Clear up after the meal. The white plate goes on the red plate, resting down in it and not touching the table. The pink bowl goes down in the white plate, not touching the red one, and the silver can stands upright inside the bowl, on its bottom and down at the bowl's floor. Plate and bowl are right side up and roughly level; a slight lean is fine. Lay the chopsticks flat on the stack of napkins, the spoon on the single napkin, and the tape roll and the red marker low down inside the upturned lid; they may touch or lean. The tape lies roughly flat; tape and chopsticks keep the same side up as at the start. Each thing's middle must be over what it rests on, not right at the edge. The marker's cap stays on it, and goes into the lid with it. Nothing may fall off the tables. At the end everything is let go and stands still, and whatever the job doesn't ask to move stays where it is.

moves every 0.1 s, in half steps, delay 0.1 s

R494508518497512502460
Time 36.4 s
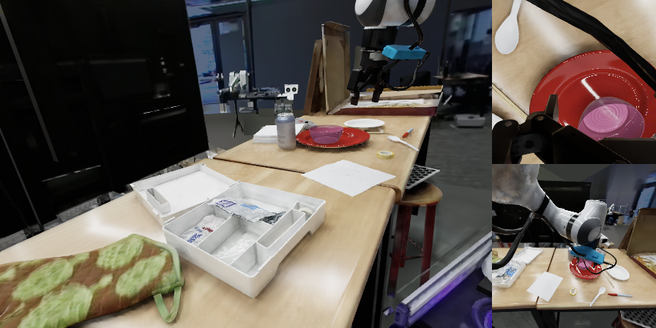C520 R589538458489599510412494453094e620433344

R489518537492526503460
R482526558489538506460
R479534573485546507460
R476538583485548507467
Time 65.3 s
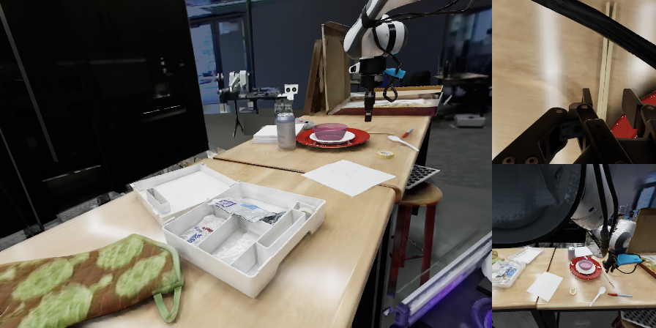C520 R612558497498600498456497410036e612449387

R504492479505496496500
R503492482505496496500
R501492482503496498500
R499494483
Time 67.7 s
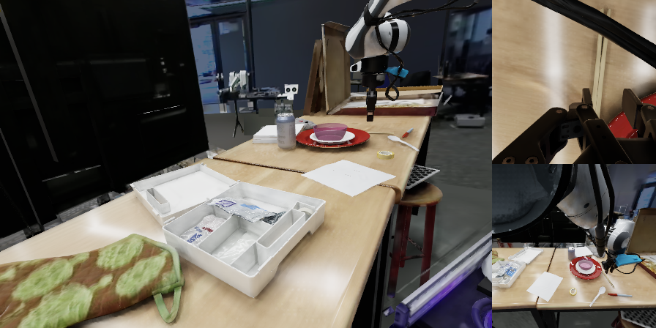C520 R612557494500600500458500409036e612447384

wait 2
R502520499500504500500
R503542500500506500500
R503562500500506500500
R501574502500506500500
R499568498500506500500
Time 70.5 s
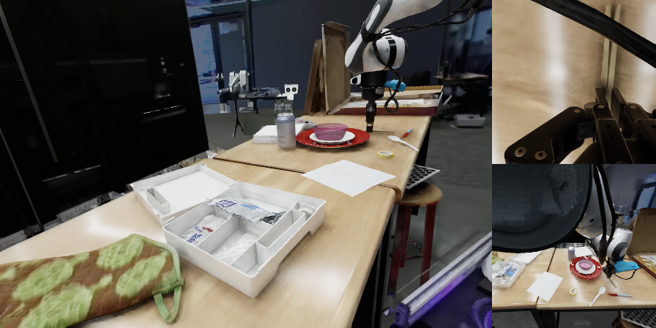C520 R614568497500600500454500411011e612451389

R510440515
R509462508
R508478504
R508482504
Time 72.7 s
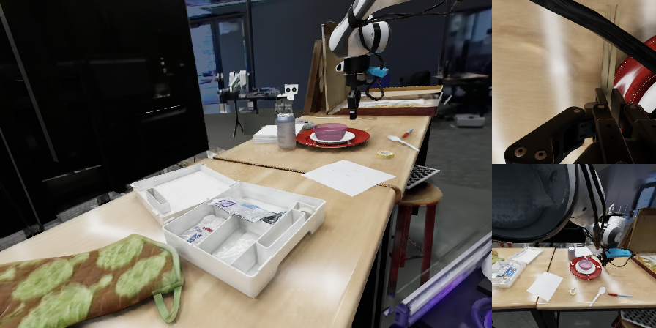C520 R597555500499600500446499416011e608450388

R409490514499528496490
R407494515499528496490
R407496518499526496490
R404500518500526497490
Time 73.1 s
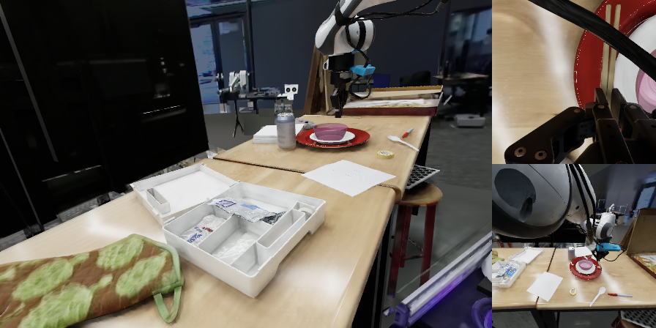C520 R583553501499600500437499422011e604451388

R402500519500528497490
R404502518500528497490
R402502519499528496490
R401504520499528496490
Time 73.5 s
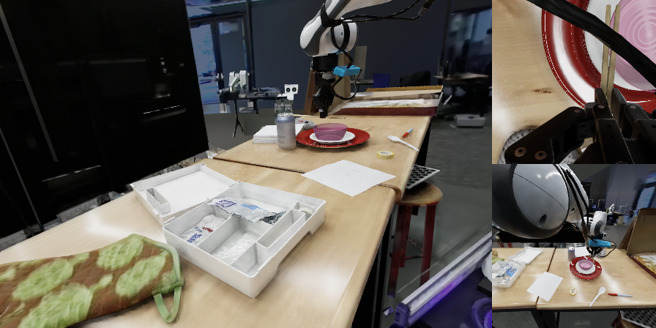C520 R569552502499600500429499429011e599454390

R402506519500526497490
R401508520500526497490
R400510518500526497490
R400510518500528497490
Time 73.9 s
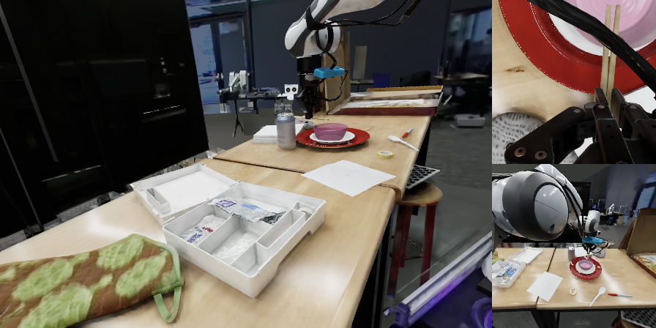C520 R555552503499600500422499437011e594458393

R400514518500528497490
R405518519500526497490
R416518516500522497490
R428518516500520497490
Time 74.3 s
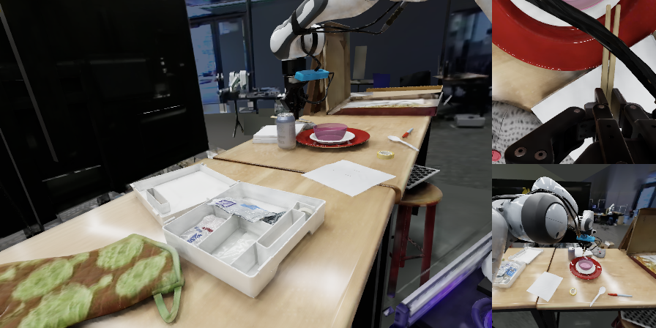C520 R541553504499600500416499445011e588464396

R447514514499516498490
R462520513500512500490
R472524510500510500490
R477528506500508500490
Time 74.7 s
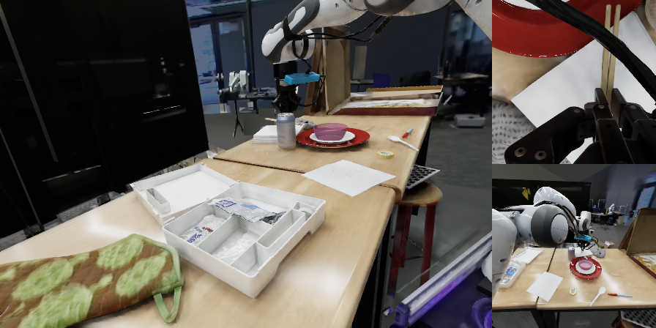C520 R535555506500600500414500449011e585469398

R477528503500508500490
R476526502500508500490
R476524502503508500490
R474524503503508500490
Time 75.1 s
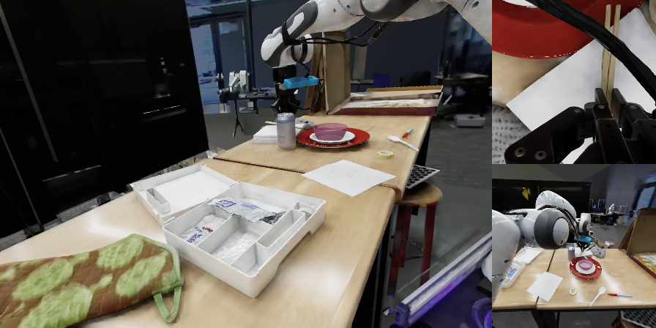C520 R535558506500600499413500450011e584471399

R474522503503506500490
R475516504503506500490
R478512507504506502490
R479508506504506502490
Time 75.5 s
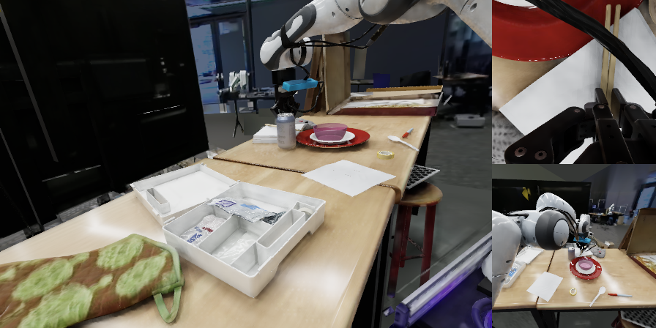C520 R534560505501600498413500450011e584472400

R479506506504506502490
R479506506504506502490
R482506504504506502490
R488506504
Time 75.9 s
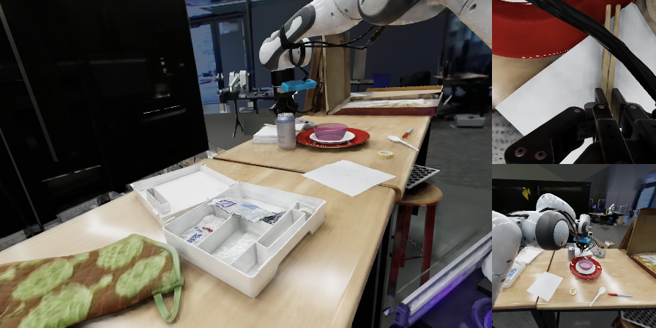C520 R532560506500600499413500451011e583472400

R497504502
R502502503
R504498502
R504498502
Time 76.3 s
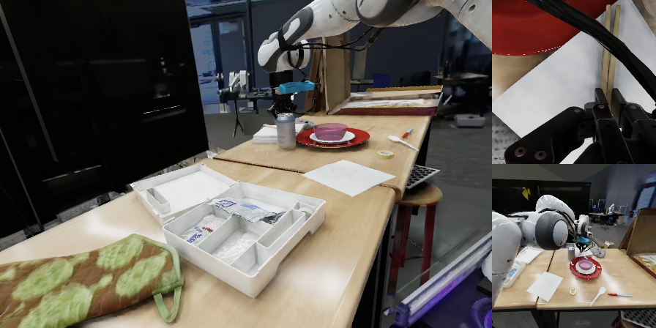C520 R531561506500600500412500453011e582473400

hold
hold
hold
hold
R500500497499500498521
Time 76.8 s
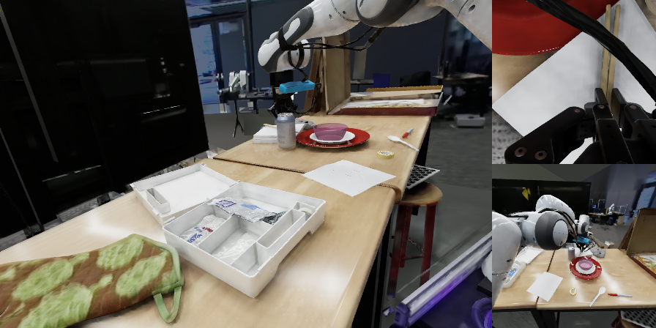C520 R532561507500600500412500453011e582473400

R500500497499500498521
R500500497499500498520
R502500499499500498510
hold
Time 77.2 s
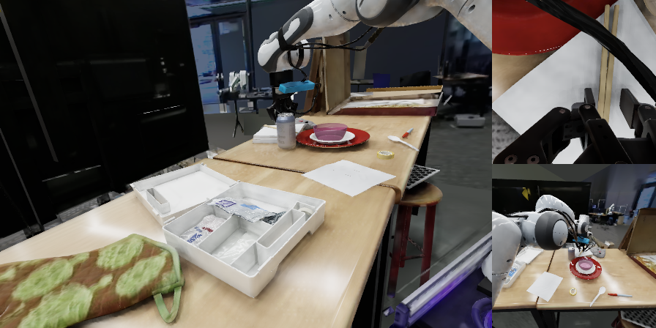C520 R531561507500600501412500453032e582473400

hold
hold
hold
hold
hold
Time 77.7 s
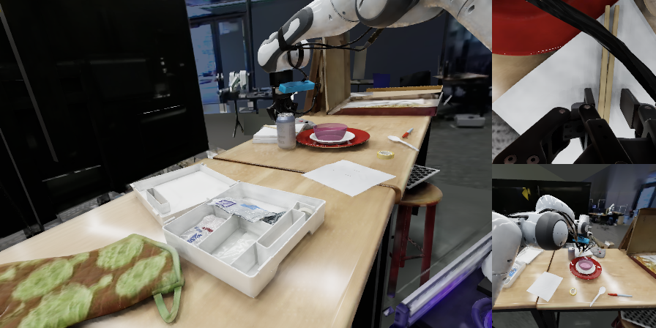C520 R531561506500600500412500453032e582473400

hold
R509472498500504500500
R515444496500508500500
R543440489500516500500
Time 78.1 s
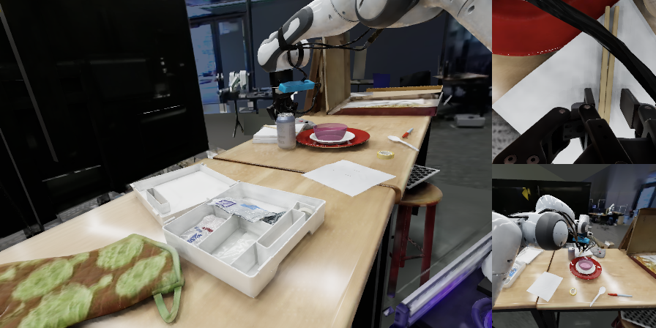C520 R532560507501600500411500454032e582473400

R568446479500522500500
R589458470498528501500
R574476464497522502500
R577484459498522504500
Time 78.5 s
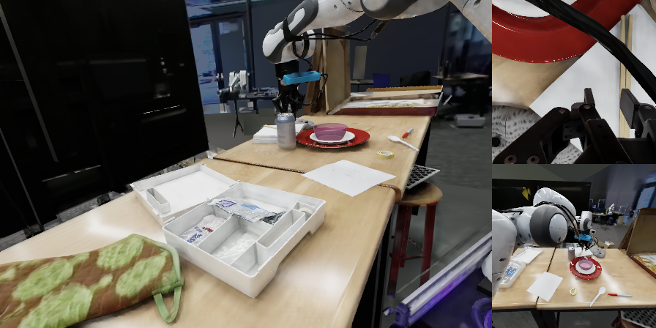C520 R540553508503600501407503463032e584469398

R579488455499524506500
R589490455501528507500
R569492458501522507500
R573490457501522507500
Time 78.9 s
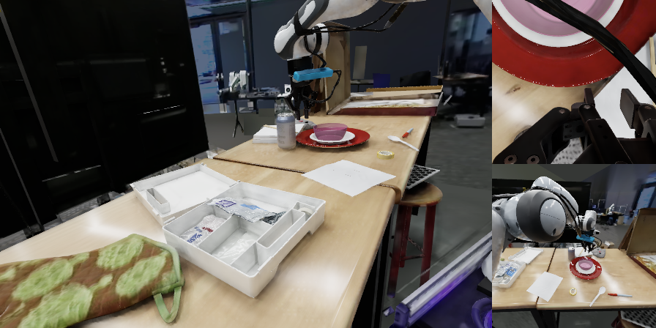C520 R552552505503600499403503475032e589462395

R575490456502524509500
R582490455503528508500
R564492459503522508500
R568492456503522508500
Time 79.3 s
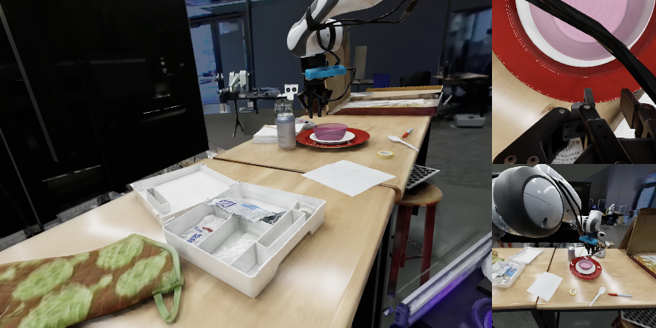C520 R564551503503600499401503487032e593457391

R570494457503524508500
R580496456502528506500
R564496462502522506500
R566496460503522508500
